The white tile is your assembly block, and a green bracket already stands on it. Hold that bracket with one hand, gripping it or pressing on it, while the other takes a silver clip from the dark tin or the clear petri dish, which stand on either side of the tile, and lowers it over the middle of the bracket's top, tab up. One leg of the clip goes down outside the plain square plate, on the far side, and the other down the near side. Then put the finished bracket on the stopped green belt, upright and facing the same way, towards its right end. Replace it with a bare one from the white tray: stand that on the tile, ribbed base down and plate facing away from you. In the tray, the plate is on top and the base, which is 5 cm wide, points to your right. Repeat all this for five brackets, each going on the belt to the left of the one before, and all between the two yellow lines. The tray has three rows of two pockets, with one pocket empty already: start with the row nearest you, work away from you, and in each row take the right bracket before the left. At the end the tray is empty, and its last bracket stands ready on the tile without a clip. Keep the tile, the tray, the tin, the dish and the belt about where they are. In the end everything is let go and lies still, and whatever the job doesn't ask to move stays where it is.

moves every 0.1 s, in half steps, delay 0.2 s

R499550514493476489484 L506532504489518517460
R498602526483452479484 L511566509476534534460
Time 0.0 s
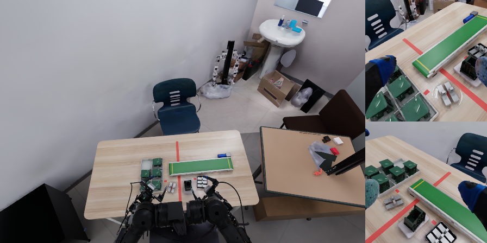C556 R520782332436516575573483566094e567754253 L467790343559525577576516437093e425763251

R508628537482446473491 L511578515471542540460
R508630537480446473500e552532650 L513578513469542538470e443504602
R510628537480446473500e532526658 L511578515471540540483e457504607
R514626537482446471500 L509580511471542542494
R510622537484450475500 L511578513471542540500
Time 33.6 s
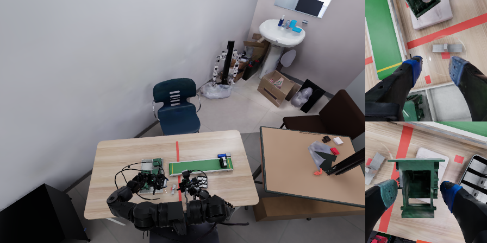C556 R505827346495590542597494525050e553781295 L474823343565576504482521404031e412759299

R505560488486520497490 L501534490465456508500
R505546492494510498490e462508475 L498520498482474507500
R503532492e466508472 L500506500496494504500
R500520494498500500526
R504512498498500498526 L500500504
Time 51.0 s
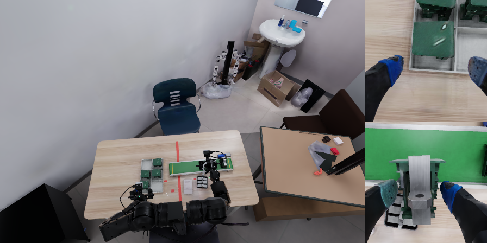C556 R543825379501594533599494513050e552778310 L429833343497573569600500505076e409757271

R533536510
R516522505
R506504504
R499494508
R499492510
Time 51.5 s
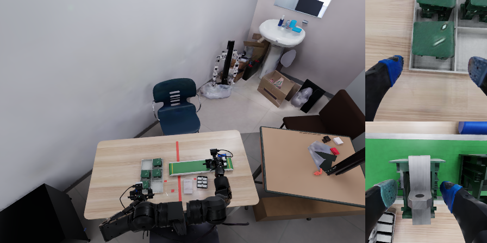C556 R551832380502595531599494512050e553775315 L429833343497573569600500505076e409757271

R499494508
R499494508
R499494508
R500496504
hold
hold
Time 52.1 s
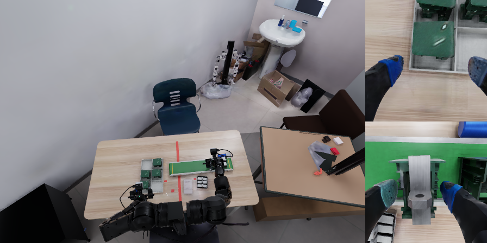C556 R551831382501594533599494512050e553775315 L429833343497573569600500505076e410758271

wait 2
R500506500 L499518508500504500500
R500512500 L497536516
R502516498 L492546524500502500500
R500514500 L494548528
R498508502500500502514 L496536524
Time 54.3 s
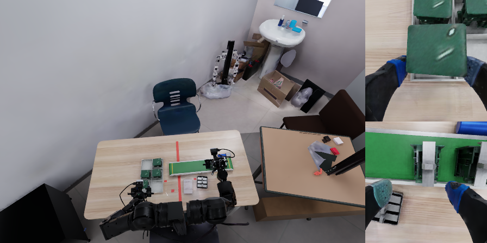C556 R548817374496593537597495522063e560776305 L432827347504568573599506490061e409757273

R452480463522450505510 L584464498531570520490
R452480463522450505500 L578464499533568520490
R454480463522450503500 L568468503535568522490
R453480461520450505500 L558472504535568522490
R453480461520450505500 L546478503535568522490
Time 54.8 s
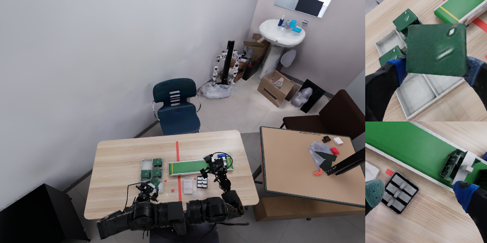C556 R537812365472583548578491562081e567774294 L455816346541549577571535439061e407753274

R453482461522450505500e539466485 L540482505537568522490
R453484461522450503500e543460493 L534486506536566524490
R455486459520450501500 L534486504537564522490
R451484459520450505500 L534486506537566522490
R451484459520450505500 L534490506537566522490
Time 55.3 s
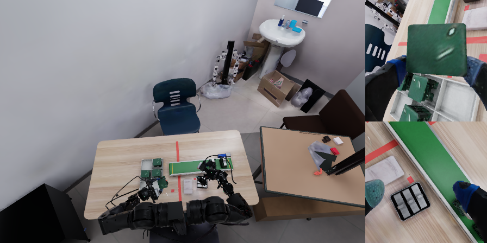C556 R526808358447572545544479587081e574768290 L468812343574541553515568428061e407755280

R453484459520450503500e525468520 L532488508537566520490
R453482459520450503500e528460532 L532488504535566520490
R454480465522450503500 L532488506537566522490
R452480465522450505500 L534486506537566522490
R452482463520452505500 L534484506537566520490e526518558
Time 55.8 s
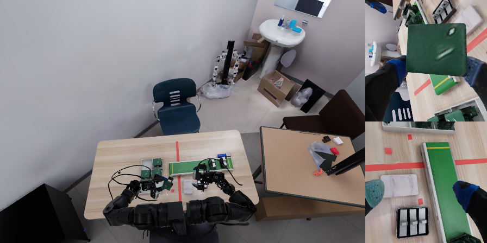C556 R514804349426561528504462593081e578763294 L476812341587548515461583461061e411760291

R454484463520452503500 L534486506537568520490e530514560
R453500477514466503500 L536486506537568518490
R453514489508482503500 L534484508539568521490
R448528495502494502500 L520490503521540511490
R448534501e472518532 L508490505506512500490
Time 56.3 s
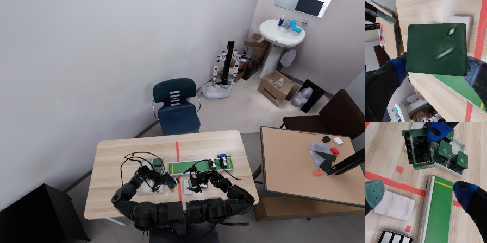C556 R501802344418556509475449582081e576762302 L483812340573566482437575520061e416763304

R456534505500500498495e476510534
R466530506502500498495 Le492484505
R476518506502502500488 Le491482507
R486514503500502498491 L496500502
R494508504500502498460e501488520
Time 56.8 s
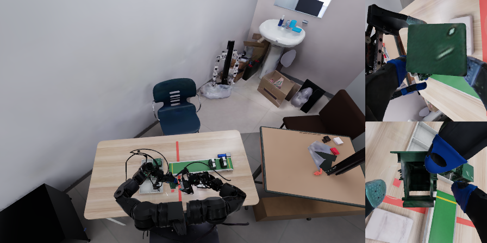C556 R490809344417555508474449582073e570767308 L484811340571567479438574526061e418762309

R496506502500500500460e506480524
R504504504502500498460
R506506502500502498460
R506504502500502498460
R506504502500502498460
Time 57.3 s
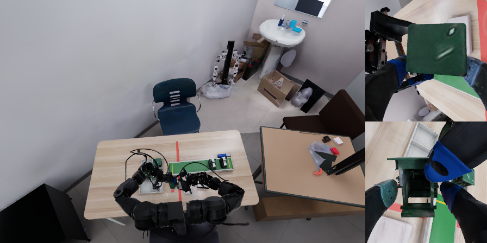C556 R488810344417555508474449582050e569766311 L484811340571567479438574526061e418761309

R506504502
R506504502
R506504502
R504504502
R504504504
R504502504
R504504502
R504504502
R504502502
R502502502
R502502502
L500500500500500502521
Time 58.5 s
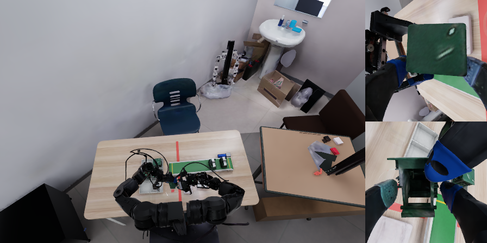C556 R488810344417555508474449582050e570766311 L484811340571567479438574526061e418760309

L500500500500500502521
L498502500500500500517
R485486489499496508490 L500504498
R485486491500496506490
R490492493
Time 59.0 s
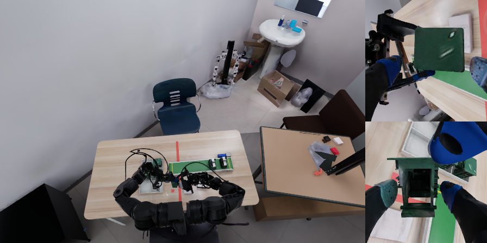C556 R491812345419558511474449582050e570765311 L484810341572567480438574526080e418760309

R494496496
R498498498 L478480507
L453460515498498500500
R514498501492514499490 L456468523488482501500
R528498504486532499490 L474488522474468500500
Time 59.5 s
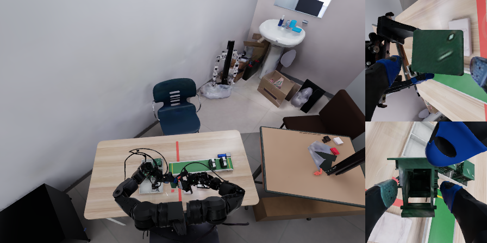C556 R490811345418557510474448582050e571765310 L480807340571566477438575525080e417760309

R536516508480552493490e524490472 L489510511464462500500
R531526510475562490490e514500471 L497520508460460499500
R528532504470564492490 L504526506458460499500
R528532506470568492490 L508528507458458499500e504508496
R526530508472568492490 L508528507458458499500e502510494
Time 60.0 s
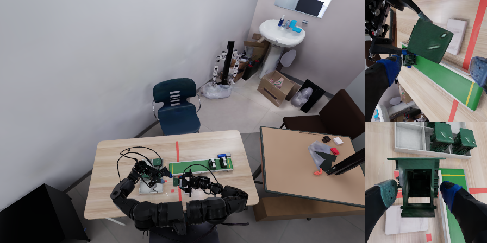C556 R496814344430564533514467593050e572766304 L477808343578560482437576481080e415759307

R522526505472566494490 L504532502458460503500
R524528506470566494490 L506532502458460501500
R526528508470568494490 L508530503458460499500
R524530508470568494490 L508530505458458499500
R524532506470568492490e445540478 L508530505458458499500
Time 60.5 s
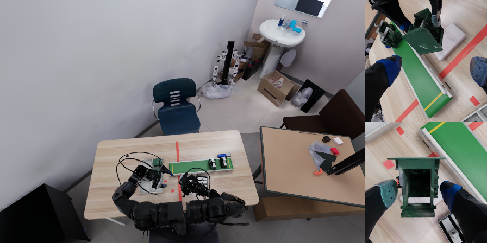C556 R502821344462578549567486573050e567773298 L481813344584554490454559433080e417763304

R528532506470566492490e439540478 L506528504458460499500
R528534504470568494490 L506528504458460499500
R526536506474562492490 L508528505458458501500e503508488
R522540503474556492490 L508530503458460501500e496498498
R512546503484538495490e437520480 L506534494458464501500
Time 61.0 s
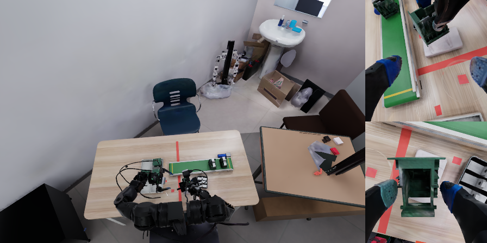C556 R505828344494592540597495525050e553781294 L483819348586551505489527404080e418767300

R504552500492520495490e442518468 L504532498458462501500
R501548486492508497490 L504520494476480500500
R503534490494502498490 L503508492494498502500
R506518500498500498526 Le495486514
R502510500500500500526e475504480 Le493484516
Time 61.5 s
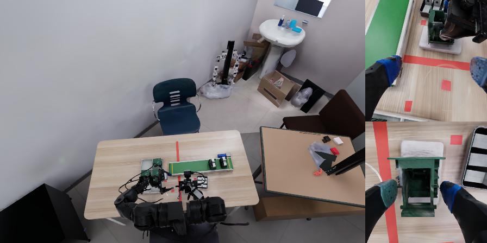C556 R505837344503594533600494507050e542785291 L484825349584553511512502401080e418767300

R502504502500500500522e477504480
R503506492496502500505
R504506494
R504506494
R504504494
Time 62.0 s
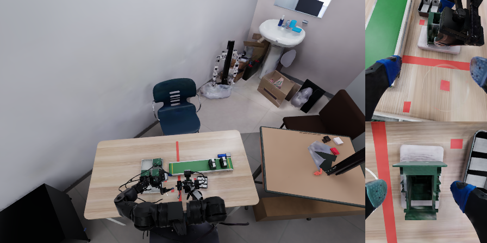C556 R505838345503594534600495507075e540785289 L484825348584553511512501401080e418766301

R502502496
hold
hold
hold
R500472500506494500500
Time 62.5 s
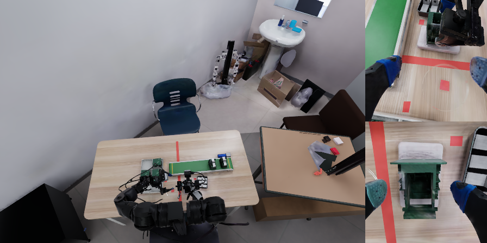C556 R505838345503594533600494507075e540785289 L484825348584553511512501401080e417766301

R500442500510488501500
R502424502514488501500
R504422500514488503500e506498472
R542450495512504503500e507496448
R581476491510522503500
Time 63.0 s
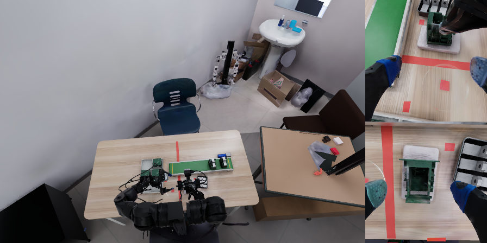C556 R507826344501592540599493515075e545784286 L484825348584553511512501401080e417766301

R603498489508528501500
R605504493508530501500
R575524495504520500460e491490451 L518514499500504500500
R542540497504512500460e472498466 L538528501500508500500
R511550493500506502468 L548536501498510500500
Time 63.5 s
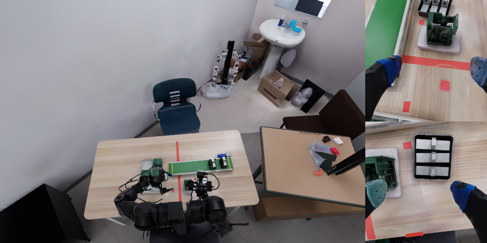C556 R528825343509589545600493493062e549782274 L485825348585552510511502401080e419767303

R502550494498500500487 L544538503498510502500
R498528500 L542540505500510502500
R498510500 L544538503500510502500
R498498504 L524524502
R498496506 L506510502
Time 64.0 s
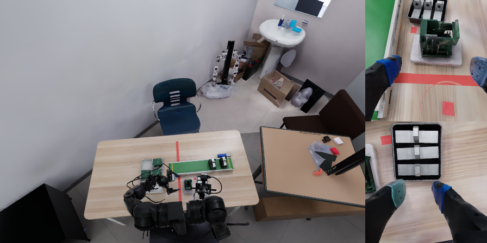C556 R530834341510589544599493491030e546782271 L498834348585552502501501400080e428772308

R498496506 L496506502
R496496504 L498504500
R498498504
hold
hold
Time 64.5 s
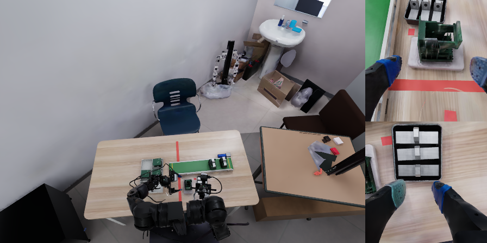C556 R530834341510589544599493491030e546782271 L499835348585552501501501400080e431773309

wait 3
R499512512500500500495 L512514495500498500494
R501524522500500500495 L525526488500498500494
R503536518 L539534487
R503546508 L543534493
R504536502 L534524500
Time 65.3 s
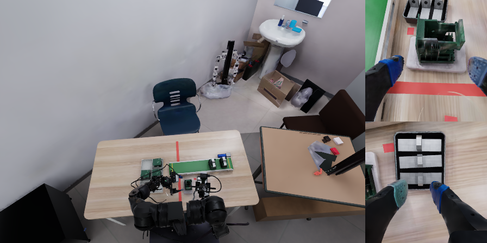C556 R529838345509588546599494492026e545783274 L502839347585553502502502400075e435775310

R504524498 L522518499
R504510500500500498474 L508510499500500500460e518510493
R502504498498500500474 L502504498500500500460e509508493
R500502498498500500487 L502496502498496496460
R502502498500500500494 L502496502498498498460
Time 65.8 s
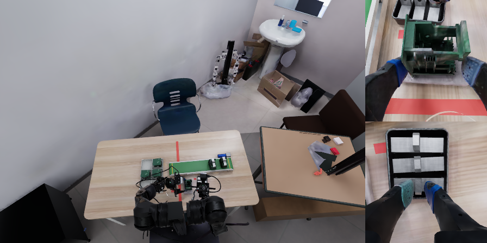C556 R530843346509589545599494492006e543783276 L507844347584554502501502400057e442778311

R502502498500500500494 L504498500498500498460
R502502496498502500494 L504496502498500498460
R508488497 L500498500
R514474495 L498502498
R508442497502492498494
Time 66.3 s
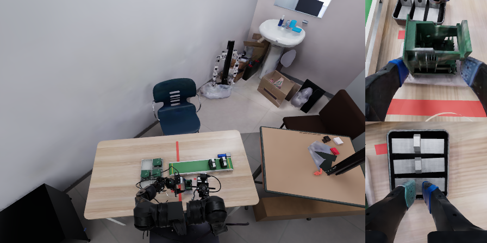C556 R529842345509589545599495491007e545783276 L507843346585553501501501400057e442778310

R502418496502486498494
R484416503502458500494
R472428506502434500494
R468448502502426498494
R464458504504424500494
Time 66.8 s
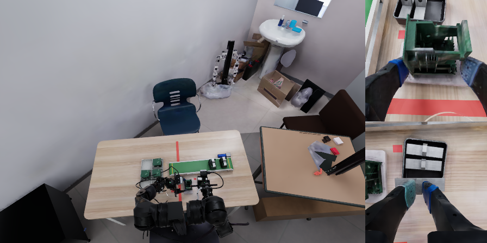C556 R529826345496590544598495519007e553781276 L507843347585553501501501400057e442778310

R460474497502424498494
R460484497502426498494
R456496495500426498494
R460502497500426498494
R458502495500426498494
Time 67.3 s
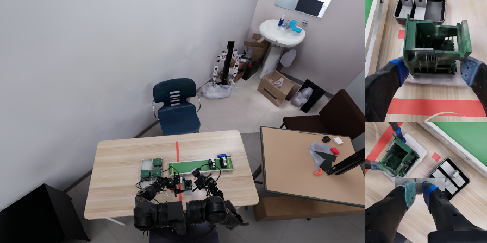C556 R520820346468589533563494577007e563777287 L507843347585553502501501400057e442778310

R460500497500428498494
R458502497500428498494e520464596
R460504497500430498494e537420631
R486516499500456496494
R506524504500482494494
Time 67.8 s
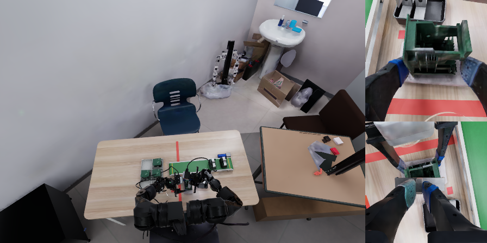C556 R508820346453588506501494600007e566772304 L507843347585553502501501400057e442778310

R508520501
R502508498
hold
hold
hold
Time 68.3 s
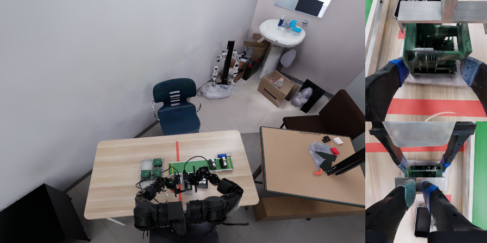C556 R509823347455589502494495600007e567766313 L507843347585553502501501400057e442778310

hold
R500504502
R500510504
R502516504
R502518500e501486514
R500518498e503484516
R504518500
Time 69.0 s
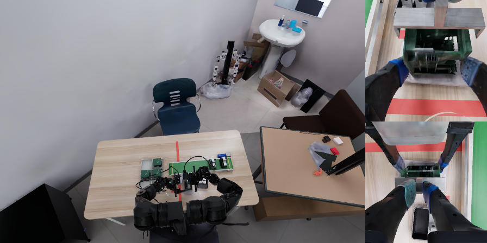C556 R508826347454589501493495600007e567766314 L507843347585553502501501400057e442778310

R506512502
R504506500
hold
hold
R502502498500502500534 L500500500500500500520
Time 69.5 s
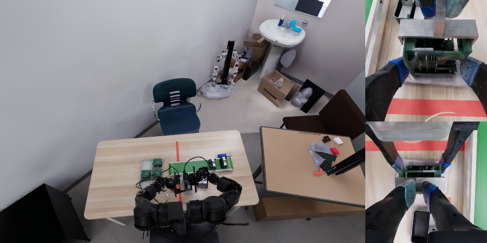C556 R509827348455589502493495600007e567765316 L507843347585553502501501400057e442778310

R502502498500502500534 L500500500500500500520
R500500500500500500525 L500500500500500500516
R500500500500500500507
hold
hold
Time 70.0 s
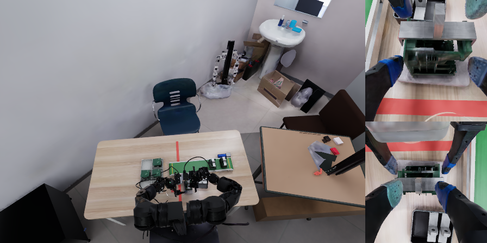C556 R509827348454589502494494600039e567765316 L507843347585553501501501400076e441778310

hold
R500494500500500500536 L470474498
R500488500500500500536 L442448496
R502490500498528498523 L422438505498480500500
R504494500498558496505 L427440509496464502500
R503496492496568498500 L431456511494446504500
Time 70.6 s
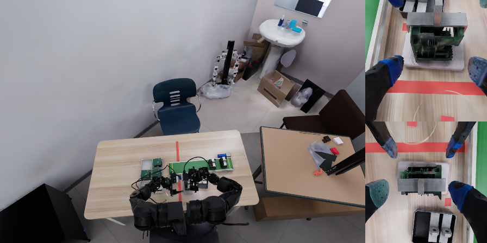C556 R509826348456589509508494599075e568765313 L495835348583555509511499401076e429774303

R501496490496566498500 L432464522494434506500
R500494494496566498500 L435474518491430507500e454472441
R499496492496566498500 L435478516491430507500e465474450
R497496492496566498500 L435486514491430507500
R495494492496564500500 L433490514489430507500
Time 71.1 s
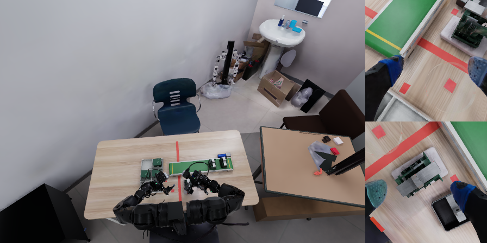C556 R509825345470591529561495579075e568769308 L477830356563561548563496422076e417770290

R496496494496562500500 L431494515489430507500
R497498492496560498500 L431496517491428507500
R497498492496556498500e454540467 L433498514489428507500
R497500492496550500500e432552433 L437498514490428505500
R497512490496534502500 L457510519496450504500e538538495
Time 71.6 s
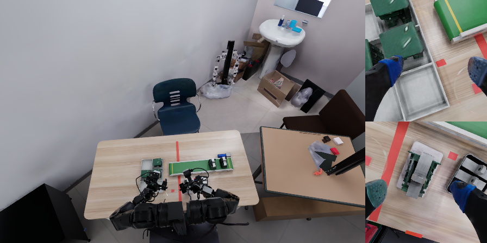C556 R507824344493592539593492535075e561776302 L455830361516571569598499478076e417770283

R499522490494520502500 L476526522498472500500e542538499
R504516496496508500500 L485526509496486500500
R502504498e491506487 L490510501498494500500
Re493504489
hold
